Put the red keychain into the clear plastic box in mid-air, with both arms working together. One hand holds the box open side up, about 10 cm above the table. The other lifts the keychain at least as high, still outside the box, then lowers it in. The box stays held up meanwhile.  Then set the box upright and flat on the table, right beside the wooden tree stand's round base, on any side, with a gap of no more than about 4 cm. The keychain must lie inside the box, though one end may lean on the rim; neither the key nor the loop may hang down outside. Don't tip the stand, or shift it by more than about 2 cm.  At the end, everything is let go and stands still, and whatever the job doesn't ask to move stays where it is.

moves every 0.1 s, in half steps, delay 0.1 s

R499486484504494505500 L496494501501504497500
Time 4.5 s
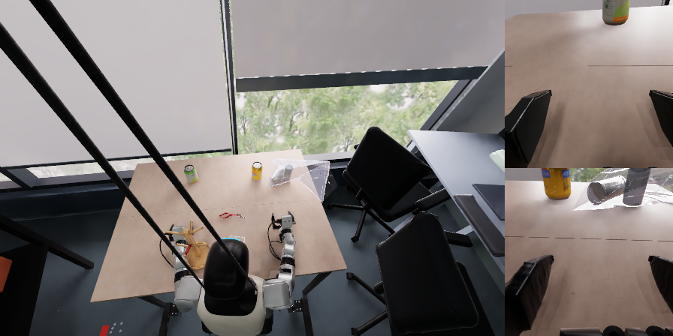C549 R541750384490518598599495511082e536729294 L410747364479520596598508520082e436733282

R497472467507488508500 L492486503501510497500
R494452451509482514494 L491480505502516495494
R490438446510480516494 L491478505501518491494
R487434443508476518500 L491476503500518489500
R489452463506484513500 L492484503501512491500
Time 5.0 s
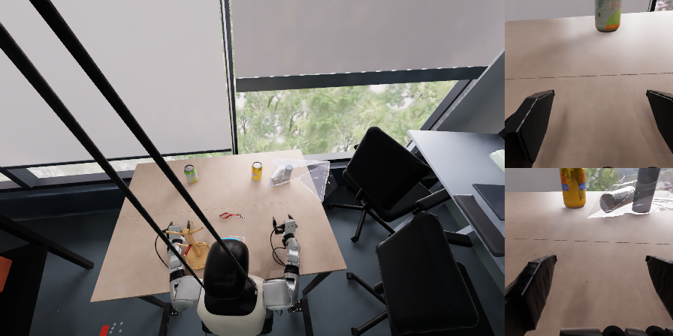C549 R539743375478514597598501522076e539730286 L408744365488519597599506511077e433731282

R485454463500482511494 L499482503499514492493
R480452454493478509494 L501476502497518491493
R475448447491474510500 L501472502497520491500
R465448449484472508494 L507468502496522489492
R459450449478468503494 L511468502494524489493
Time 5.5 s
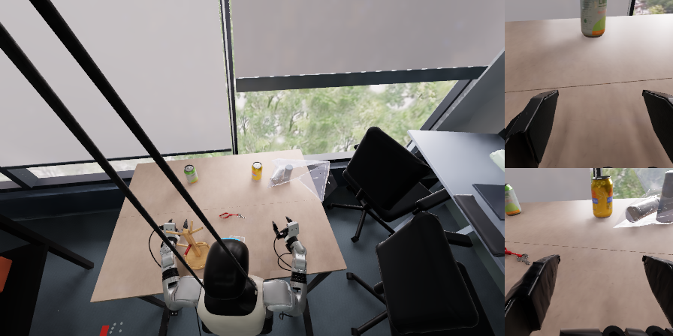C549 R534733366462514591592508537069e545728278 L408739366503522598600501497068e427728283

R470466464481478500500 L509476501495516493500
R470476468480478496493 L513478500495516493493
R465478468475476494494 L515476501495518491493
R459474468471472489491 L518472502493520492489
R455480469468472486494 L520474502491520493492
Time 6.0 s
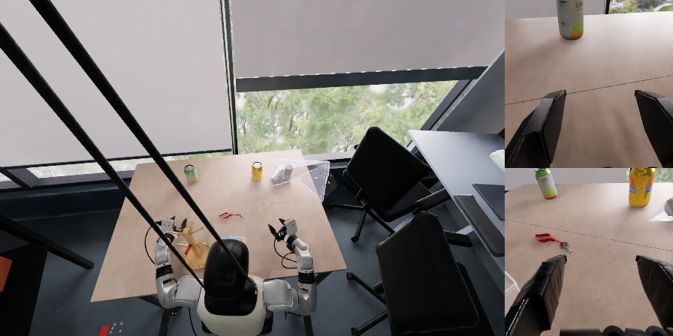C549 R525725357445530578583511555058e553722280 L411734366519526595598497481056e422725285

R457488473469474483491 L523478500492520494490
R457494475468474481493 L526480502492520494493
R456502477467472480491 L527482503492520494490
R457508479467472478494 L527482503490520495493
R461514484468474475491 L527484503490520497490
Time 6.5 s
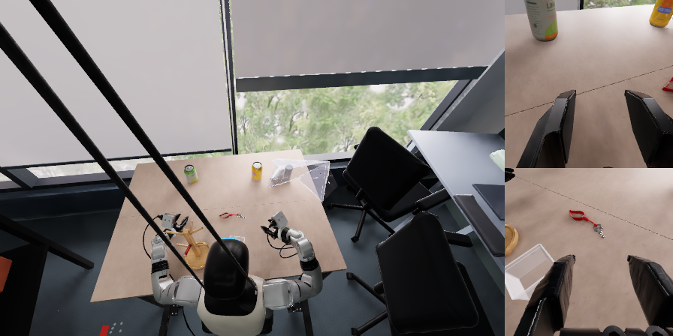C549 R514720352435552556570511571044e558712293 L416730368534532588594493466039e418720288

R461518484470474474493 L527486503488520496493
R459522487472474474500e494440555 L527486505489520498500
R458524489474474473500e489438553 L529488505489520498500
R454526491476472474500 L532488506489522498500
R451530492479470478500 L534486507489524498500
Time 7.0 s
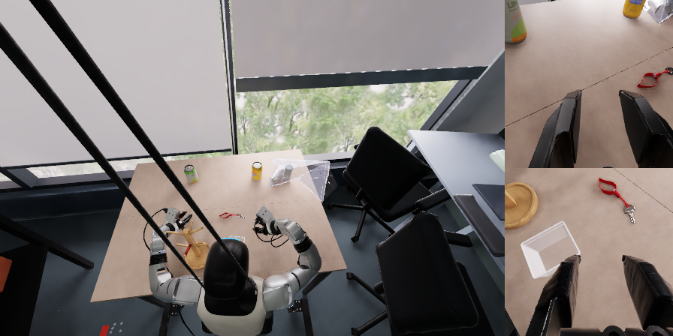C549 R506721349439572533556510582036e556700307 L422727369547538580588490453031e416716292

R453538493485468480500 L539484508487528500500
R455540499490468482500 L541484507485528501500
R470526504495478491500e482478521 L525490504489518500500
R479524505500482500500e491488510 L520494502490516501500
R480522503500482506500 L518490502492516503500
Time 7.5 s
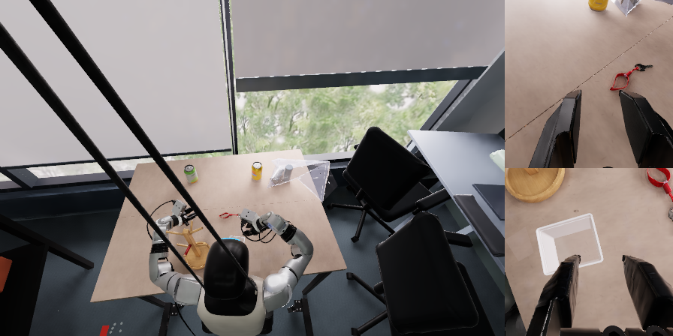C549 R495728345444583508532512594036e549694317 L432723372563545563575486435031e415710301

R473518503503482509500 L518484504494516502500
R479514507503486508500 L513488502494512502500
R484510508503490509500 L510488503494510502500
R489506510503492509500 L505486502496508501500
R491504510504494511500 L505488502498506501500
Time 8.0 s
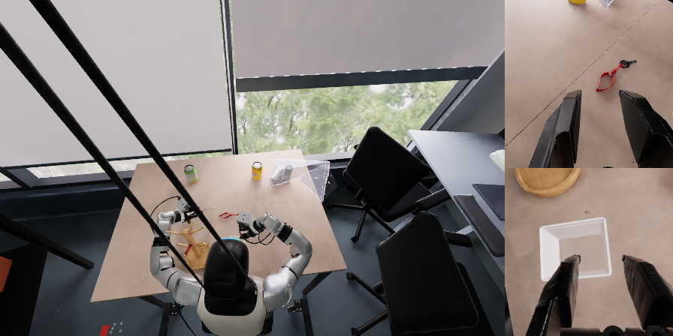C549 R490734344440580499518514597036e548695317 L437721372570549553566485427031e416706305

R491502510504494511500 L505488502498504501500
R493500509503496509500 L503486503498504501500
R494500508503496509500 L501486504
R494500508502496512500 L501486504500502500500
R497496510503500509500 L499486504
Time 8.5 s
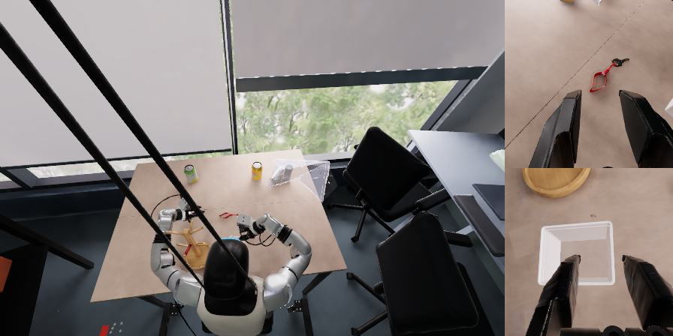C549 R488737343436577496510514598036e548697316 L439720372572551548562484424031e416704307

R498492513504502505500 L498488505
R500490513 L493490505
R500490513 L493488505
R500488513 L494488506
R500488513 L494488506
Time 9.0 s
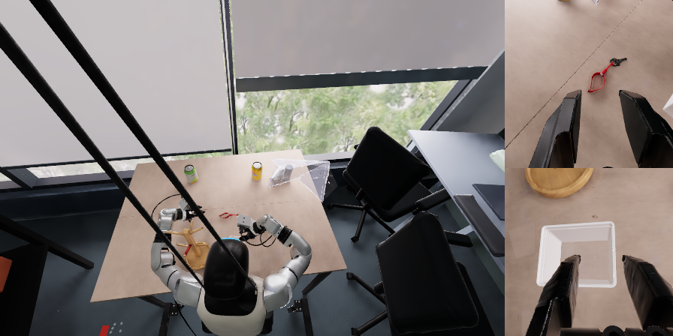C549 R488738343435576495509514599036e548698316 L440720372572551547561484423031e416704308

R500490511 L495490504
R498492507 L496494501
R499496504 L498496501
hold
hold
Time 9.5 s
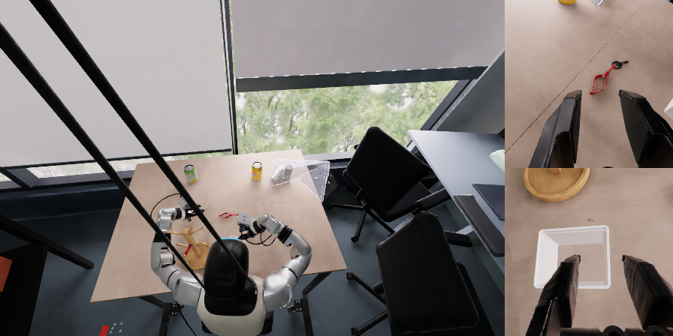C549 R488736345434575497510513599036e548698316 L439718373572550548562484423031e416704308

hold
hold
R494514502499500503500
R488528502499500504500
R480548505
R477560506501500504500
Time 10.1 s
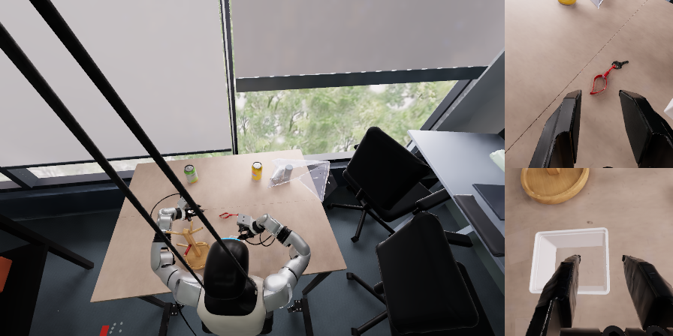C549 R487738345432574497510513599036e547700316 L439718373572550548562484423031e416704308

R480558505
R487552505
R494538502
R497530499
R499518498499500498488
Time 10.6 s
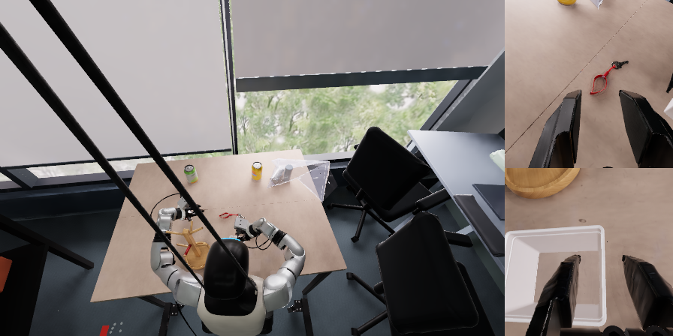C549 R482749346431572497509513599036e543706316 L439718373572550548562484423031e416704308

R499510496499498498488
R501506496497498499470
R501504496498498501475
R499502496500498500489
R499502496
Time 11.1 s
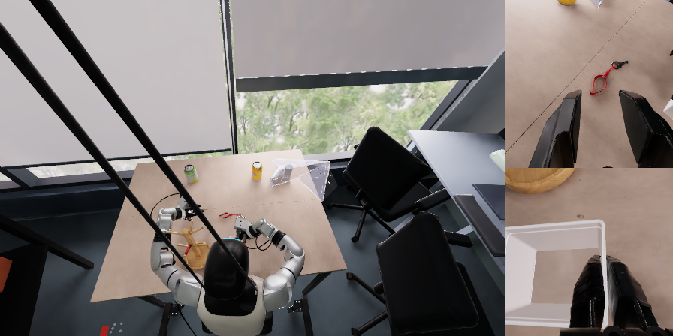C549 R483750346431572497509513599003e543707316 L439718373572550548562484423031e416704308

R500494494500502500500
R502484493500506500500
R500466494498516501498
R497452492496524501498
R490444495496532501498
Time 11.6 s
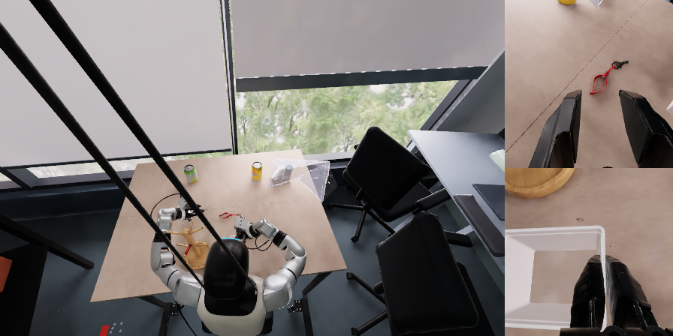C549 R483747346432573502515511598002e544706316 L439718373572550548562484423031e416704308

R484442501498536501498
R478448510496540501498
R474454516496540501498
R471462527498540501498
R469466534498540501498
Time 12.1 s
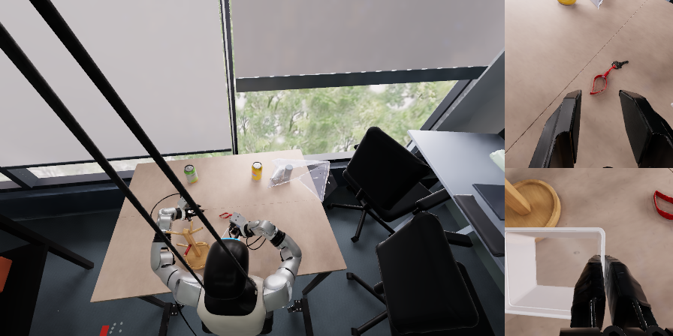C549 R477736349435573522543512590002e539707317 L439718373572550548562484423031e416704308

R466476548498542501498
R460484556497542499498
R458496563497538499498e446478521
R458504563497532499498e454470520
R461510558497526499498
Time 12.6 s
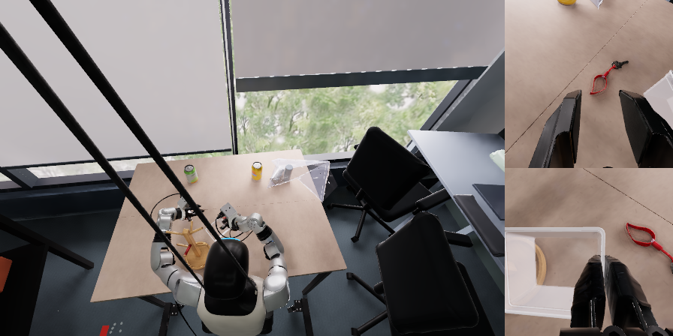C549 R467731360444572540567511574002e524708322 L439718373572550548562484423031e416704308

R474510535497516499498
R484512533499510498498
R481510530500506500498
R479510531502506499498
R481510526
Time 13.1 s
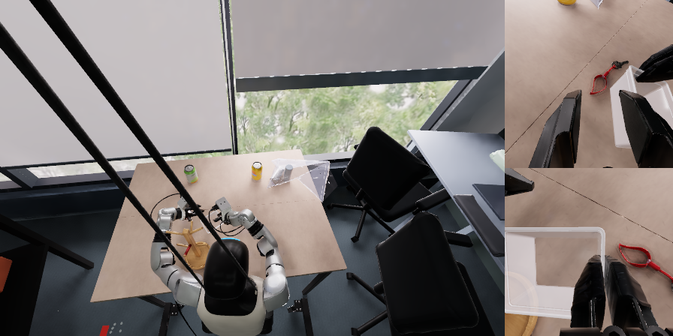C549 R461732368448573545574513566002e517703324 L439718373572550548562484423031e416704308

R486508522501504497498
R489506517
R490506514
R490504514
R488504513
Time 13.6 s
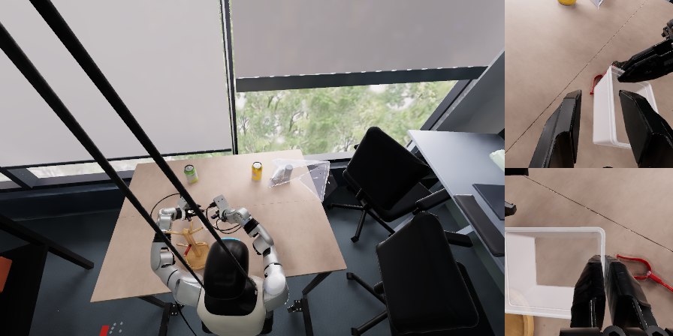C549 R458734372450574546576512564002e513700324 L439718373572550548562484423031e416704308

R489504512
R494502508
R498500505
hold
R496496501
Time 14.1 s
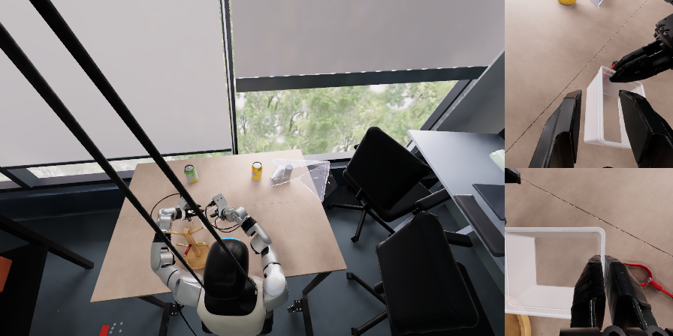C549 R457735374450574546576512563002e511698325 L439718373572550548562484423031e416704308

R496496499
R496496499
hold
hold
hold
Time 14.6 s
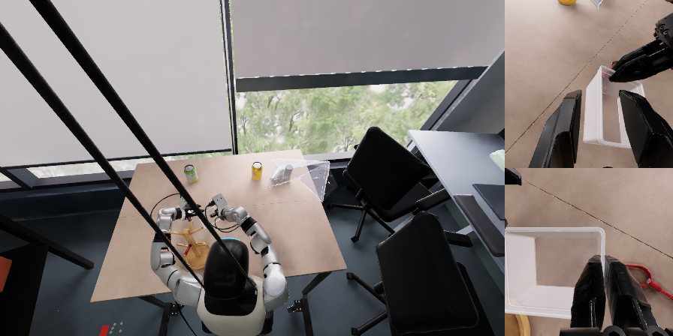C549 R457735374450574546576512564002e511698325 L439718373572550548562484423031e416704308

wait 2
R497496499 L501502502506500506500
R495494498 L501504502512500511500
R492490496 L503504503521502518500
R492488496500498500498 L504504505526502521500
R492486494499496498498 L506504506529500522500
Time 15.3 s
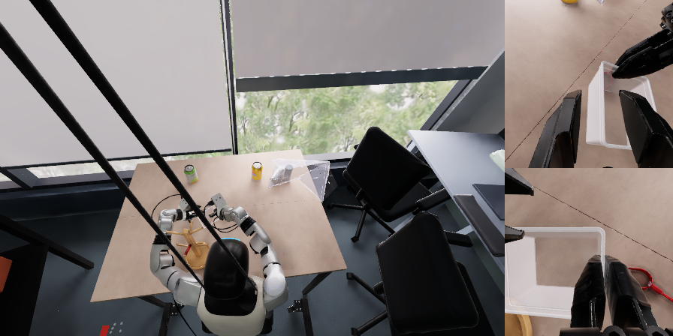C549 R456734374450573547576511564002e510697325 L439719372569552550563491423031e416705306

R492488494 L506502506529500522500
R496494495 L506498504522500516500
R498496494497498499498 L506498504516502509500
R496492495 L506502504511500507500
R494488496499498498498 L506506504511500507500
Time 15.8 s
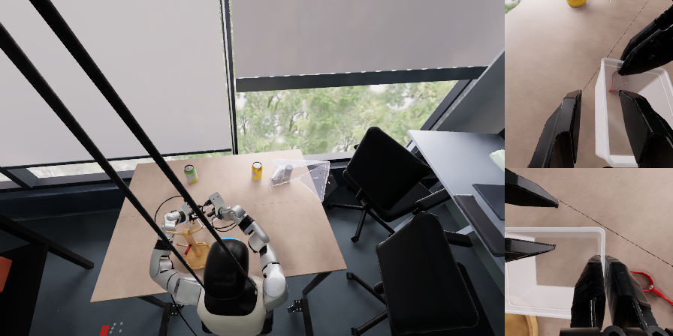C549 R454730374450573546574509567002e509695325 L440720373562551559562514423031e415708303

R497494497 L503504503508500506500
R501498497 L503504503
R501496497497498499498 L503504503
R501496497 L503504501500500500485
L502504499500500500485
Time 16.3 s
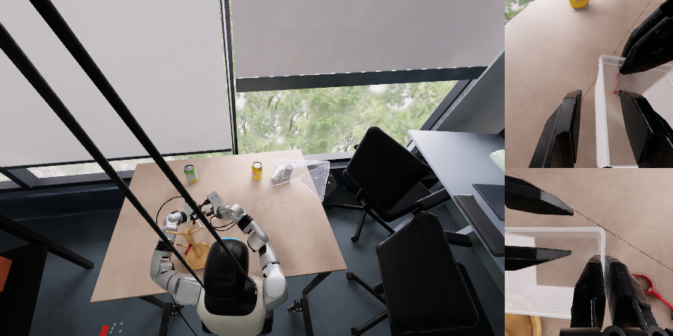C549 R453728373450573546573507568002e508693325 L441721373561550562562519424028e416709302

R504506501 L502504499498500501476
R504506501 L502504499500500500483
R504506501
R504504501
R504504501
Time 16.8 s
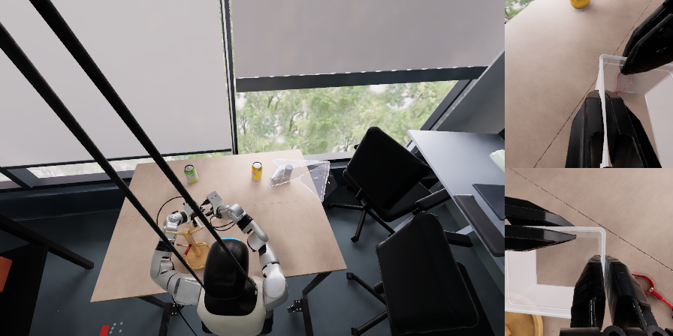C549 R453728373449573545573508568002e508693325 L441721374560550562563519424003e416710302

R504502501
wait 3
R503502501500500500514
R503502501500500500512
R500500500501502502508
R495498498 L499496503
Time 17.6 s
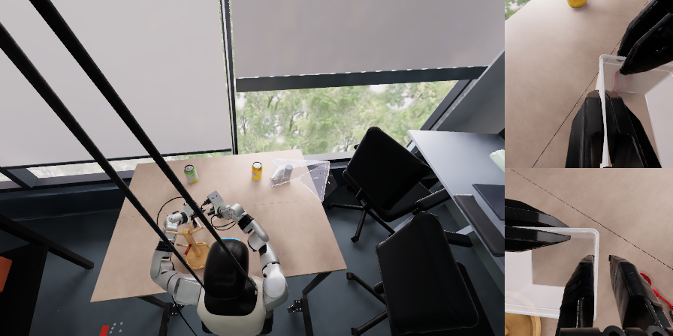C549 R454728373450574545573508568013e508693325 L441722373561551561562518423003e416710302

R497488492 L499496503
R502478487501498502500
R517466477501492502500
R533458472503490501500
R551474482507484502510 L500496500494500496498
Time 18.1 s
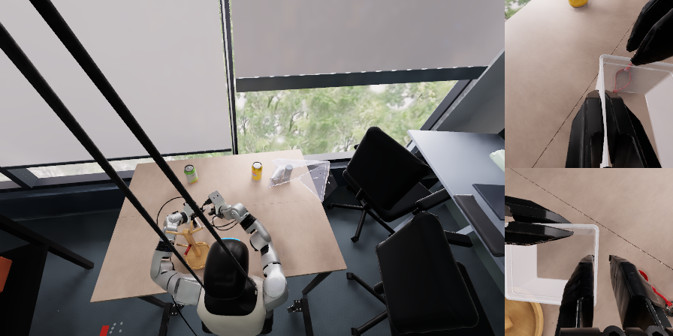C549 R456724372450573546573507568013e512694326 L441722373560551561562518424003e416710302

R561496492511478502510 L499494498488502491498
R552506499511480500506 L499498498488502489498
R540524505513480500514 L501500496482502485498
R537538515513480502513 L500498494476504481498
R532534519511486500507 L500500494480504484498
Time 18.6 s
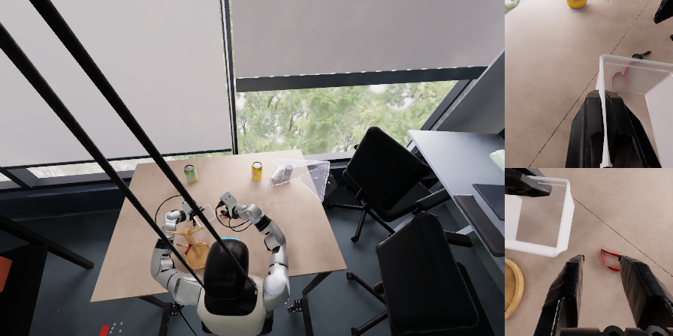C549 R468725371444571543564504577030e525697326 L440720374563551559563512423003e416708304

R521536518511486502514 L500502494480502484498
R515540518510486503513 L502502493480502484498
R526546525509490501507 L502498495480502484498
R515526518507494502500 L501502496486502490498
R509522514505496502500 L501504496489502493498
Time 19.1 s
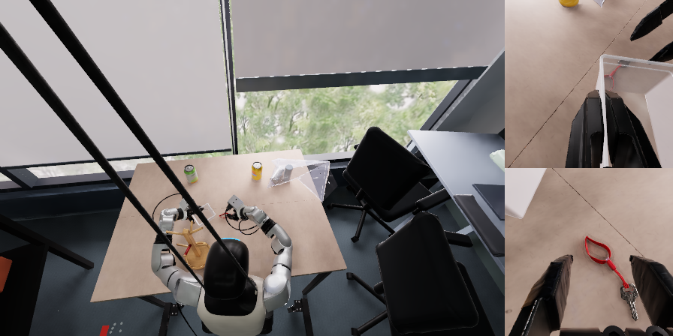C549 R474735375438567541555500584049e531700324 L440719374569551551562494422003e416705307

R504524511505496502500 L502502495492502494498
R505526513 L503500497491502493498
R501522510504496501500 L503500497492502494498
R503518509 L503500497494502494498
R503514508 L502502495494502496498
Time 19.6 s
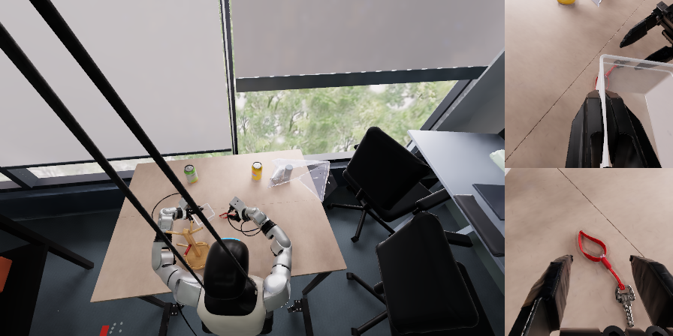C549 R475740377436566540552498586049e530702323 L439719373571551548561487422003e417704309

R502512506 L503502497
R499514504 L503500497
R498516505503500501500 L504500499
R498512505
R499504504
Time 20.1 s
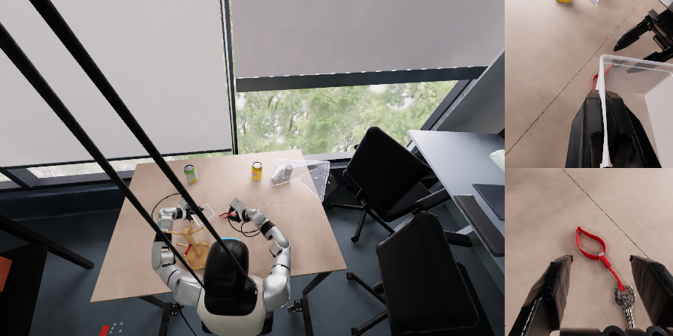C549 R475744378436565540551497586049e529703323 L440719373572551546561485422003e417704309

hold
hold
hold
R496512501
R492524503
R487540506
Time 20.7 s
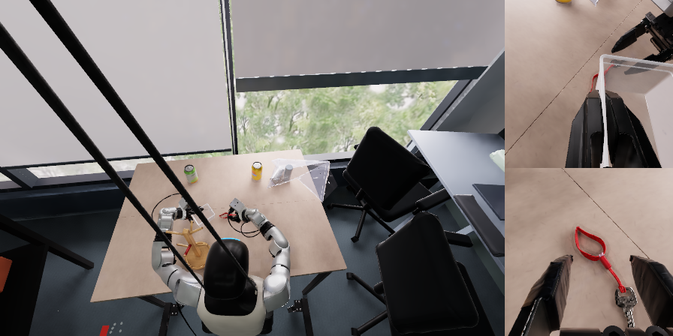C549 R474745378435565540551497586049e528704323 L440719373573551546561484422003e417704309

R487550511499502498500
R491550510
R502546512
R503530509
R505522507
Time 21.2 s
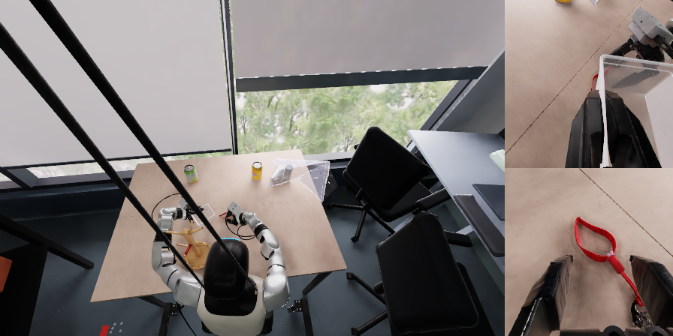C549 R471755379435565540551498586049e520707322 L440719373573551546560484422003e417704309

R504508505501500497489
R503502503501498497489
R503504501499498498460
R500502500501498497461
R500502500501500497476
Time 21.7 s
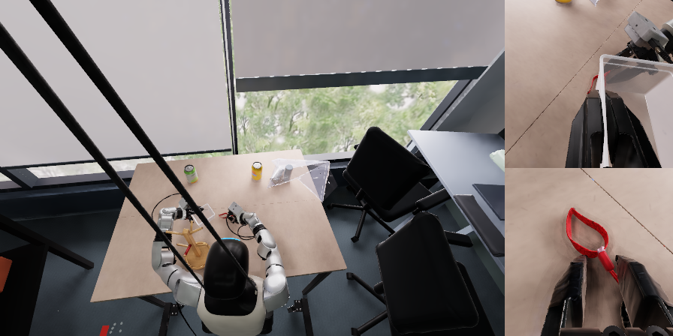C549 R472756380436565541552497586016e517707322 L440719373573551546560484422003e417704309

R499502498499500498494
R499504498499500498494
R502504499499500498494
R502502499
hold
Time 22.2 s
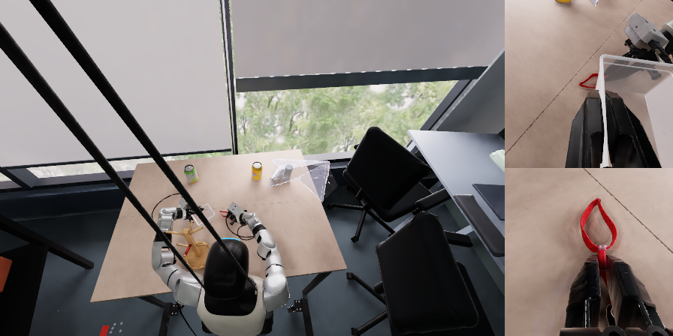C549 R471757380436565540551497586007e517706322 L440719373573551546560484422003e417704309

R500490500
R500480500
R498454501499494498494 L502500499500502500498
R493432498497490499494 L504500499499504498498
R492416494498488494494 L507502495499506498498
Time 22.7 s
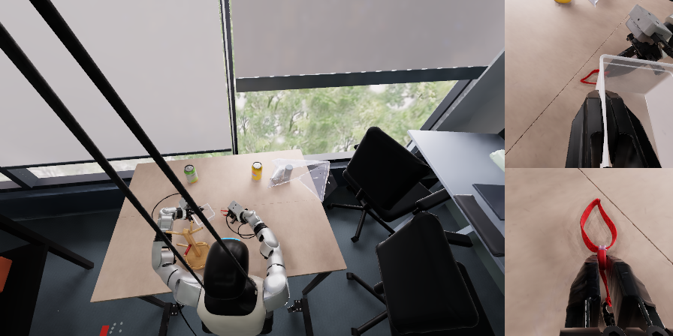C549 R473752381438567540550496586007e519704323 L440719373573551546560484421003e417704309

R491414486495486493494 L511502494498508501498
R490418484495484491494 L511502494498508501498
R492420484496484489494 L513504494498510501498
R496420482497484486494 L514506491498512501498
R498422482497484484494 L514506491501512502498
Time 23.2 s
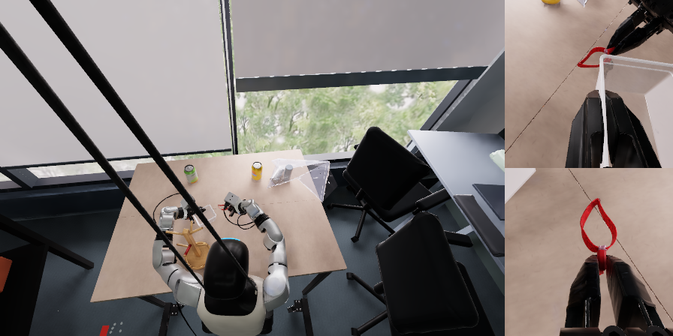C549 R473734379440574532540493591007e522693326 L443719372577550540554482418003e418704310

R496424476498484482494 L516506490499512503498
R498424475499484479494 L518506492499512503498
R500432477500484481494 L518506492499512503498
R498434475501484478494 L519506489499514503498
R495434472502484474494 L523504488499514503498
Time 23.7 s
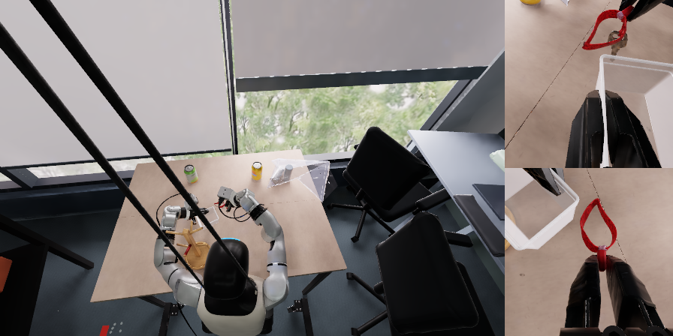C549 R472716374448582524525488596007e518679327 L447719370581550532546482413003e419704311

R497446478501488478494 L520504491498512501498
R495450474503488478494 L522504490501510502498
R491450469505486477494 L524502490501510502498
R489458474505488479494 L518502492501508502498
R490472476505492483494 L514504493498506501498
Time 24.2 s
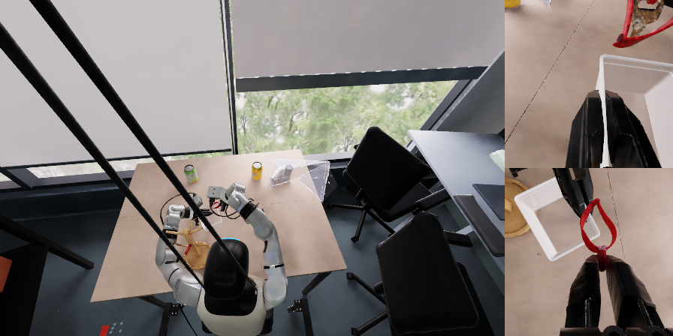C549 R469703366461590519508483598007e510668323 L452719368583549525538482409003e419704312

R488478479505494485494 L513502495499506503498e496492501
R486480477506494487494 L515500495e496490501
R488486485505496490494 L511500494
R495490491504500494494 L509500495
R493494492502500495494 L503500497
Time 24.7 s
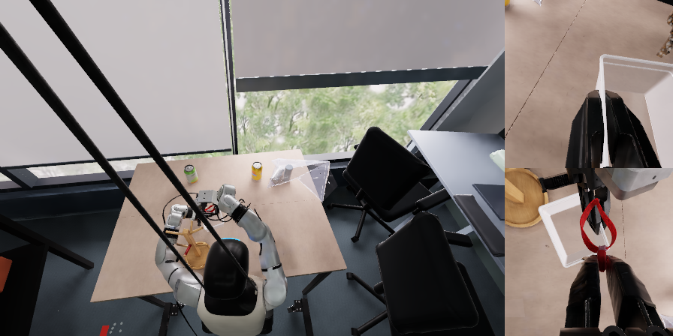C549 R465699361470593520500479598007e505664320 L455720367584550522535482408003e419703312

R493494492
R493492492503500497494 L501502497
R496492495
R491496493504500499494
R491496493504500499494
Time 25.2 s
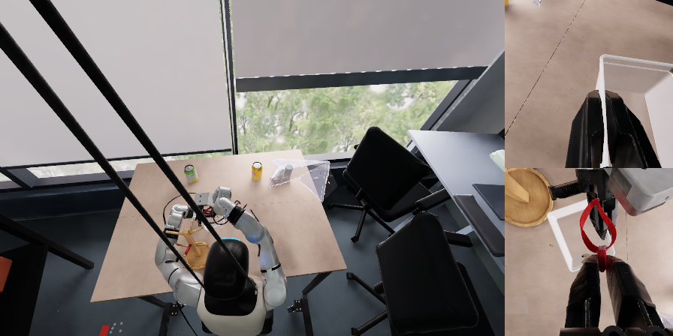C549 R463699358473594520497478598007e503663319 L456719367584550522535482408003e419703312

R492494494
R497494499
R501494502
R501494504
R502494506
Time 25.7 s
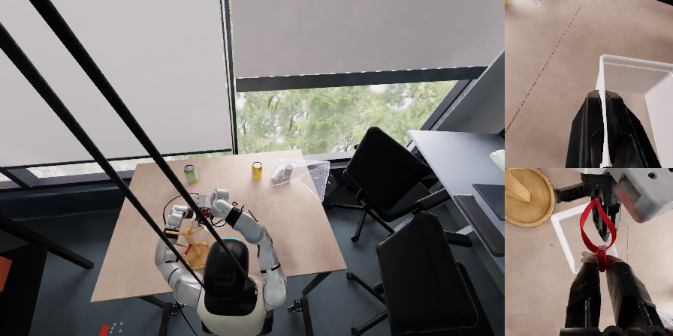C549 R462699357474594521496477597007e502663318 L455720367583551522535482408003e419703312

R502494506
R502494506
R501496502
R501498502
hold
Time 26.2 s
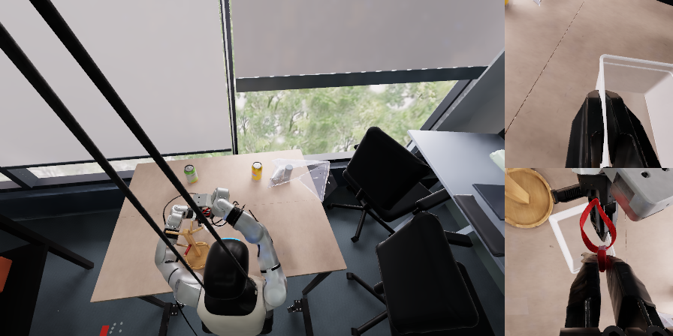C549 R462698358473594522497477597007e502663318 L455720367583551522535482408003e419703312

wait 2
R502514499498496501494
R504528501498494501494
R506550498494488500494
R505562496492484501494
R505564496490478501494
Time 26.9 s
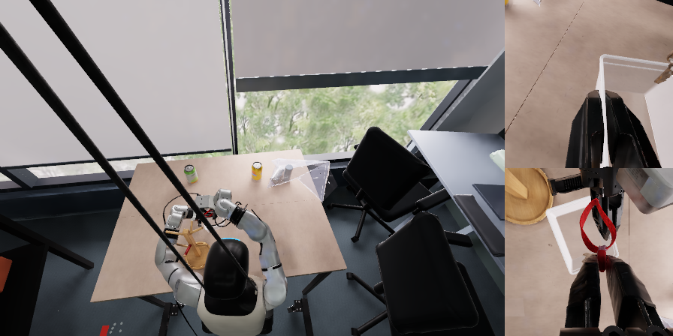C549 R464704358472594519494479598007e505666321 L455720367583551522535482408003e419703312

R502562495488472502494
R497552499487470500494
R497544503487470500494
R498540507493480498494
R501544504496488499494
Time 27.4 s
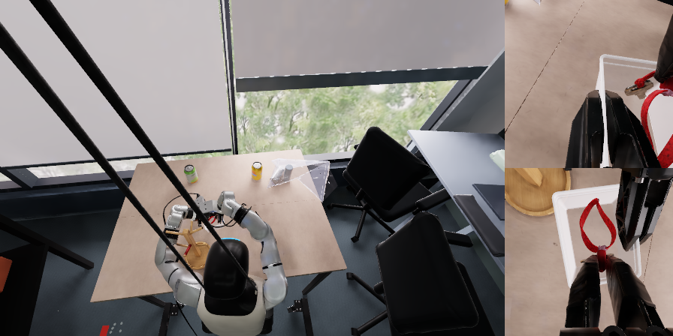C549 R464716358469595505477488597007e507673324 L455720367583551522535481408003e419703312

R500536500499494498494
R499528498
R499516496501496497514
R497510492497496499513
R500506494497498499509
